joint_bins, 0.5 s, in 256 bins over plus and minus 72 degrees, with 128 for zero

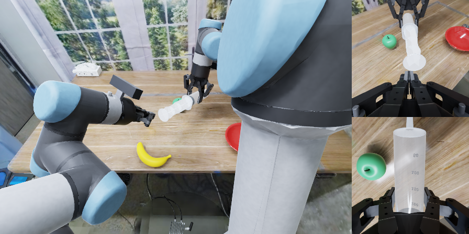R joints -178 -64 89 -104 -81 38, 584 -58 140, -19 15 -97, -60 -80 0, 44. L joints -218 -112 150 -173 -91 2, 390 108 229, 54 -46 -71, -65 -76 0, 1. Camera 7 12 628, 68 2 -73, 1 -100 -2

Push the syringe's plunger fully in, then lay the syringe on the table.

128 128 128 128 128 128 11 128 128 128 128 128 128 0
